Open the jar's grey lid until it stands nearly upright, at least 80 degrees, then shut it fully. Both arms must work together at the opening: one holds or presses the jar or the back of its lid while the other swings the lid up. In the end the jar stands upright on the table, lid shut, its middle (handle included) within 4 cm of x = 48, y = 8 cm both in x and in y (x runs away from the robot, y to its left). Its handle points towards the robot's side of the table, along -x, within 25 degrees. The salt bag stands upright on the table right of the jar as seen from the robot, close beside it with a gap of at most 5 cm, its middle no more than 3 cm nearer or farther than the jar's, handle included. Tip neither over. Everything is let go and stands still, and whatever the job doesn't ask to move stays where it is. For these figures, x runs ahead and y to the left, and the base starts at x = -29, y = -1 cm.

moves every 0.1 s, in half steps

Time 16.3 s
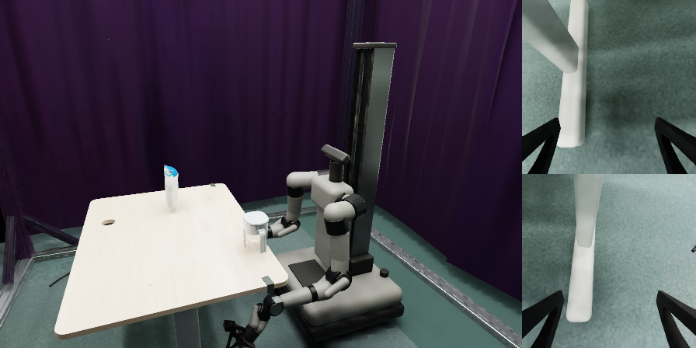C520 R422759610424563488468479592089e538709638 L470764479435567465470519593089e577709525

R509486505497498501500 L504492499501502503500 B500500502
R518474510492494504500 L511486499
R530458517488490504500 L518474502502504507500
R542458527489488502500 L527470501504506508500
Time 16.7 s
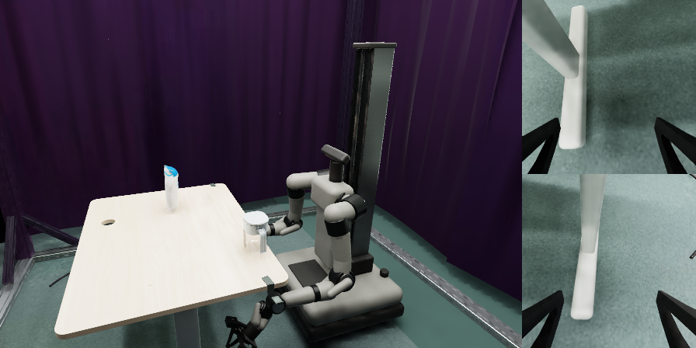C520 R425751611422559481464482592089e543710644 L471759480431565468472517594089e581709525

R542458525489488502500 L533474496504506506500
R552442526484484505500 L539460498506508508500
R563424532480480508500 L546442501506510513500
R568418536480480508500 L553434499506512515500
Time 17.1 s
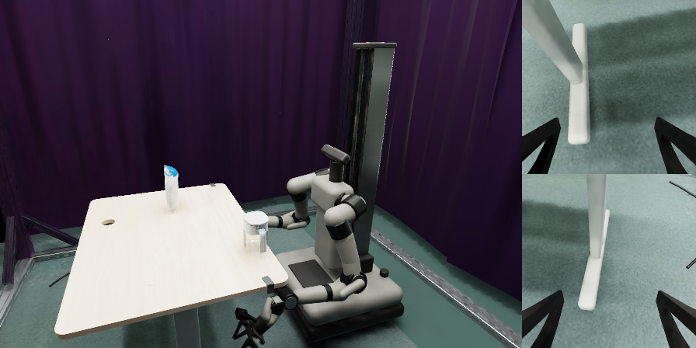C520 R434736618421551466456491589089e555710654 L477748479423559475477511597089e592710523

R573424529479478506500 L556440502506512515500
R576424526480478508500 L555442506506512513500
R576424526482480509500 L552440507506514513500
R583430522485480507500 L551434507506514515500
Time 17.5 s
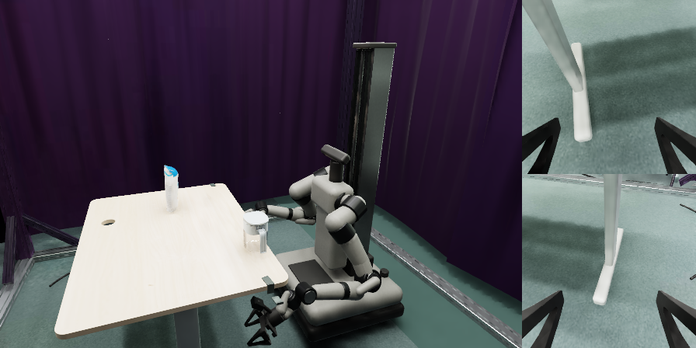C520 R448719625424541450444499583089e571707662 L487733479415551485485505599089e606709523

R585430523489482509500 L551436507506514515500
R590432522490484509500 L551440513506514515500
R590436520493482508500 L554442514504512514500
R585444516494478504500 L559446518504512512500
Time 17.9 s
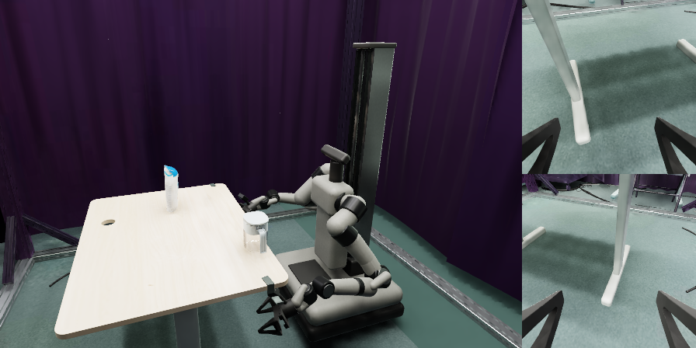C520 R464702633426530439436498577089e586694674 L498720481409541494494501600089e616707526

R558478499496488501500 L538472513502506505500
R551460511490486503500 L540466514502504505500
R533454507494490504500 L526466509502504505500
R516464508501506504500 L520484498
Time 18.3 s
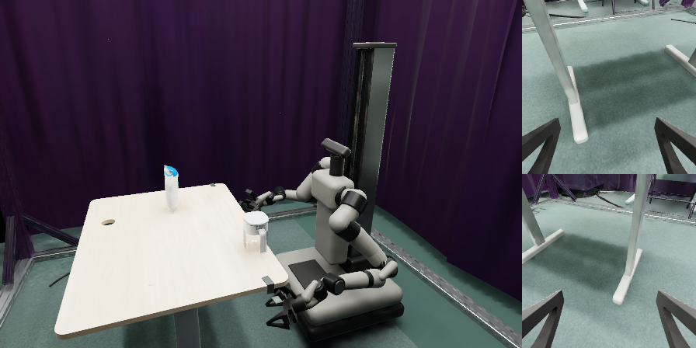C520 R472698634431527433431501572089e596689668 L504715483407538498498500600089e623699531

R520444496497494503500 L528472510501504503500e530426517
R520440498497494503500 L529472508e529424514
R512460496501502503500 L520486503
R522442493497494501500 L530470510501504503500
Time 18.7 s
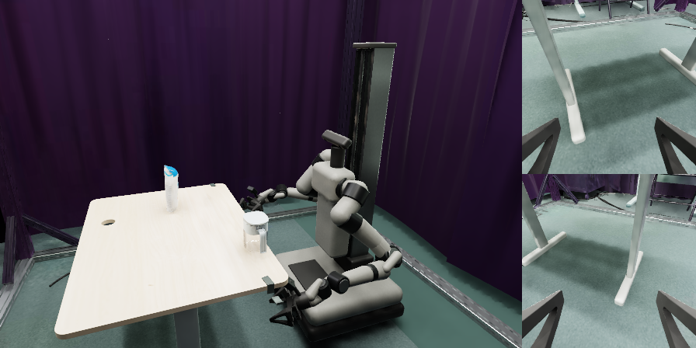C520 R475693634432526432429501571089e598682663 L507712484406535501501500600089e627689533

R522436497499494504500 L530468506
R515430493501496504500 L536470506501502503500
R513426486496492501500 L536464512502504505500
R510436489499496502500 L529474508
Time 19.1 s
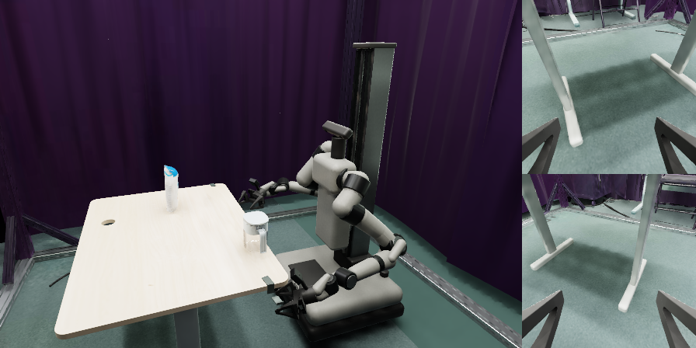C520 R477683634434524429427501569089e600674660 L512706487405532504505500600089e630679536

R511436485502496501500 L534476501502502501500
R511448487 L523478506
R512434489501494503500 L528468510501502503500e503442535
R515420486497492501500 L537464510501504503500e505442542
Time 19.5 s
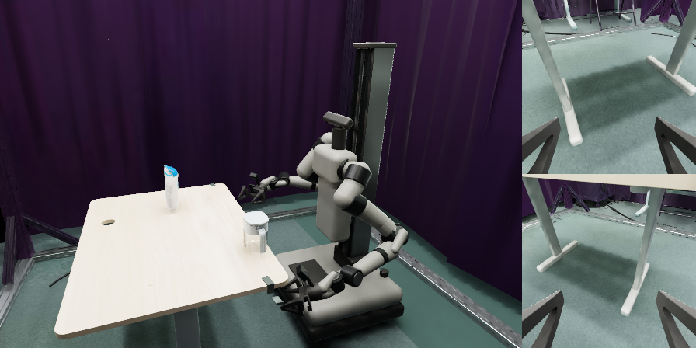C520 R478675633436524427425501567089e600665659 L517702487405530506507500600089e632669539

R512410489497488503500 L543456510501504504500
R513438487500494500500 L532472500
R510464489 L517484499
R510432489497492501500 L521462507502504501500
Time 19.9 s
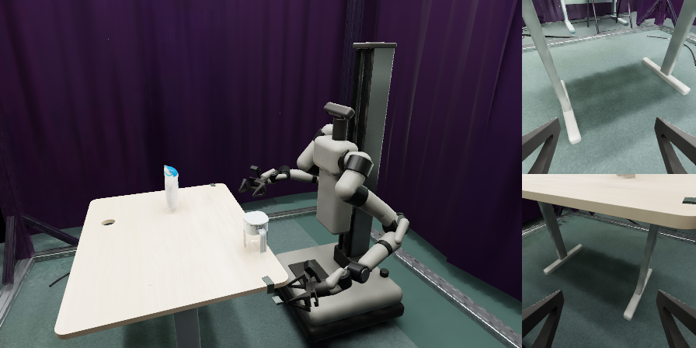C520 R480665632438524425423501564089e601656658 L523698489404528508509500600089e633660543

R510434491499494504500 L516460508e491454526
R511416487499488504500 L525446507501504503500e493450533
R513436486497492501500 L521464501
R512416489499488502500 L515440501499504502500
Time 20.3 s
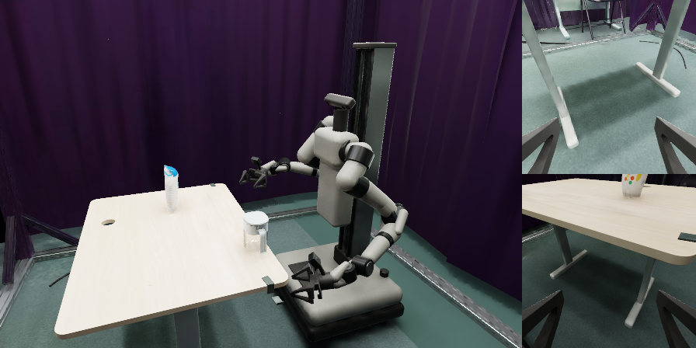C520 R481651630441521422420501560089e600645658 L526690490404526513513500599089e632650547

R513436487500494500500 L510458501
R511416491499488502500 L508438507499504502500e492446518
R513436486498494499500 L508458503e485452520
R510416491499490504500e499432515 L506438502500504500500
